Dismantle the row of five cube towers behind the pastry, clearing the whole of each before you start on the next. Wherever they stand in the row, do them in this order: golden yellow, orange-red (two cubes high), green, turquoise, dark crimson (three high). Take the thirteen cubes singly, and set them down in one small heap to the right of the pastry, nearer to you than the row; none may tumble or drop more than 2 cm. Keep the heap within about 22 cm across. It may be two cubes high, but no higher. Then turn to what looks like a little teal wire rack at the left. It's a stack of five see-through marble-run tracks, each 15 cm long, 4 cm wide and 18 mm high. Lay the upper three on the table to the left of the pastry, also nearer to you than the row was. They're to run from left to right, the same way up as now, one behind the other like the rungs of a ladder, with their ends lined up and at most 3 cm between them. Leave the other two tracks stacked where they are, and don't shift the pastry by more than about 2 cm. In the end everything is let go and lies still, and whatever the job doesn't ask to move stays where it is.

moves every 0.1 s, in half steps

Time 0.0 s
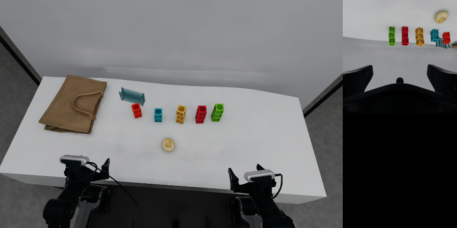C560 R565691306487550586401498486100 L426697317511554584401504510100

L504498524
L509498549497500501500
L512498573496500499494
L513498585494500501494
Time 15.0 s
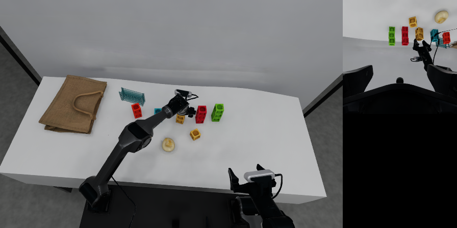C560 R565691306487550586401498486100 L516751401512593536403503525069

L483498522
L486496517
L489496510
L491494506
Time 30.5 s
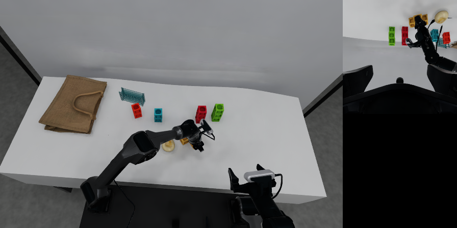C560 R565691306487549586401498486100 L533763360522597513451499587044

L509528494502506497490
L509526497
L509526497
L508524495
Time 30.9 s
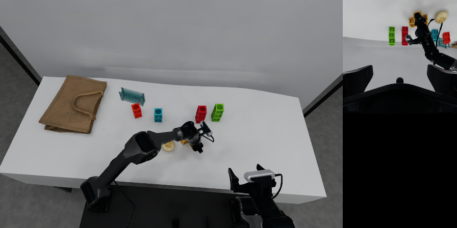C560 R565691306487549586401498486100 L534767359522597513452499588044

L508522495
L508520495
L508520495
L506518494
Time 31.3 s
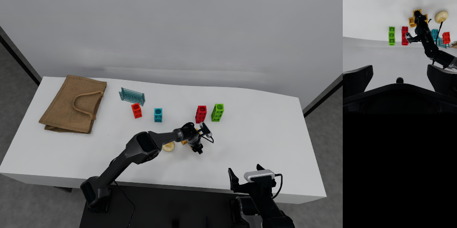C560 R565691306487549586401498486100 L534770360523596513452499588044

L506512494
L506508494
L506504494
L506504494
L506504494
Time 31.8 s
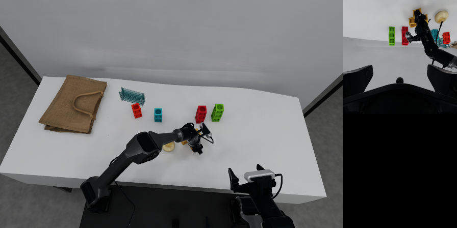C560 R565691306487549586401498486100 L534771360523596513452499588044

L506504494
L506504494499500497514
L502504497498500499509
L501502498500500500505
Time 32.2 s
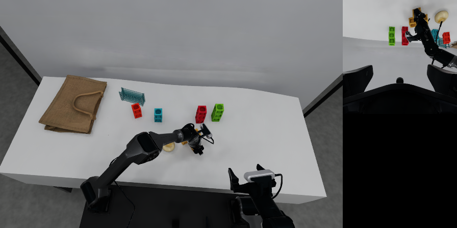C560 R565691306487549586401498486100 L535771359524596513453500588053

hold
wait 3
L497476501
L497450501
L487416506499500502507
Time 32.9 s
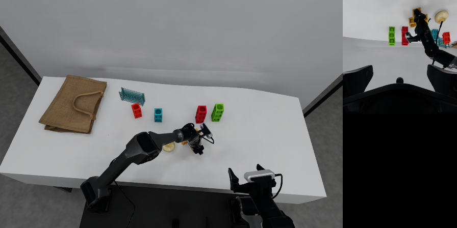C560 R565691306487549586401498486100 L535768359524596513453500588054

L478388512499500502507
L460388524501502503513
L444398535501502503510
L430424541499500504506
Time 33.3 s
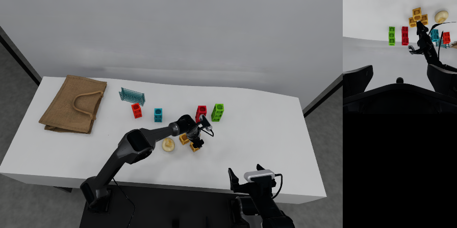C560 R565691306487549586401498486100 L530752362524596514454498589068

L426444540497500505500
L424460539497500505500
L424466539497502505500
L423472541
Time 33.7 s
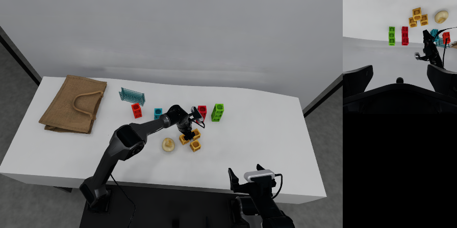C560 R565691306487549586401498486100 L518746370522597513455498589069

L423476541497502505500
L420480541
L420484541497502505500
L420488541
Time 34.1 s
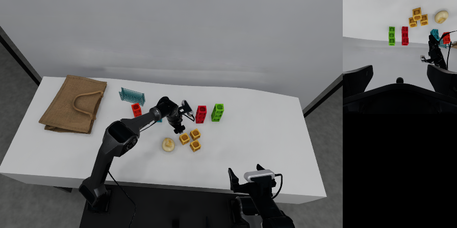C560 R565691306487549586401498486100 L506744377520597513456497590069

L423490541498502503500
L423492541498502503500
L423494541498502503500
L422496540497502505500
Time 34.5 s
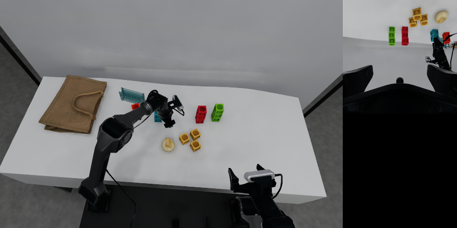C560 R565691306487549586401498486100 L494744385518598512457496590069

L422496540
L423498538498502503500
L425498542498502503500
L427500543
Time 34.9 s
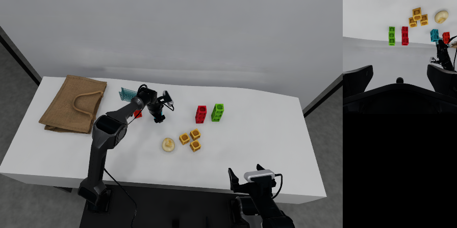C560 R565691306487549586401498486100 L482744392516598513458495591069

L427502543498502503500
L425504542
L425506542496502502500
L425506542
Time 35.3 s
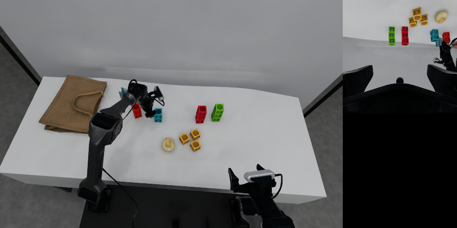C560 R565691306487549586401498486100 L470746400515598513459494591069

L426506540496502502500
L450502525
L455502521
L458502520
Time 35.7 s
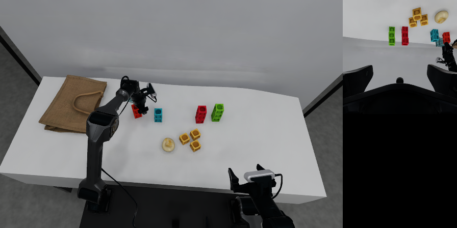C560 R565691306487549586401498486100 L461747406514598513460494591069

L457504522
L467502514
L472502510
L476502511
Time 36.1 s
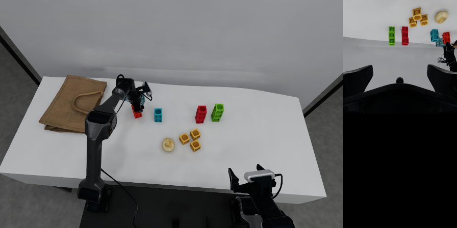C560 R565691306487549586401498486100 L455748409514598513460494591069

L480502508
L481502507
L481502507
L481502507
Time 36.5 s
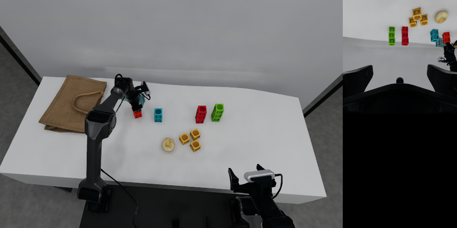C560 R565691306487549586401498486100 L453749411514598512460494591069

L481502507
L482500505
L489498502
L494496498
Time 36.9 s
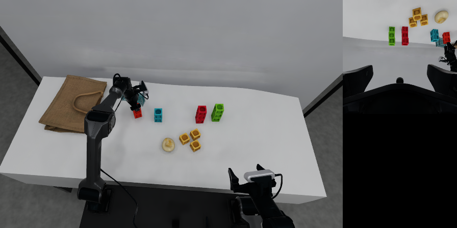C560 R565691306487549586401498486100 L451750412514598512460494591069

L497496498
L498496496
L498496496
L498496496
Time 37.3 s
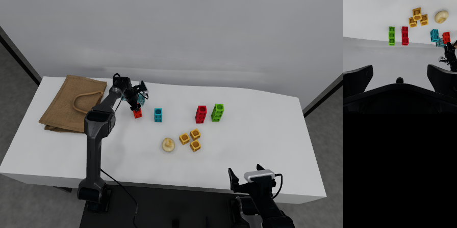C560 R565691306487549586401498486100 L451750411514598511460495591069

L497498498
hold
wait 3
L500516500498500503500
L500528500496498502500
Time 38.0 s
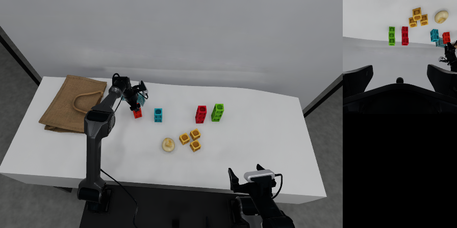C560 R565691306487549586401498486100 L450751411514598511460496591069

L500536500495498504500
L498528499
L497524501
L497520501499498502500
